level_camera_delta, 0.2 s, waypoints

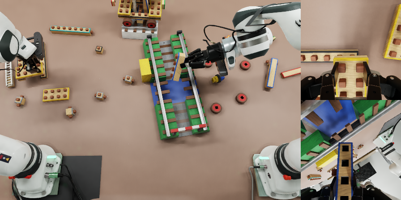R 136 854 493, -92 35 -15, -6 -52 -85, 32. L -557 947 530, 0 100 -1, 23 -1 -97, 45. Camera 1035, -1 94 35, 100 1 0

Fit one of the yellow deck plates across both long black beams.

R500500500500500500468 L493511510501501499460
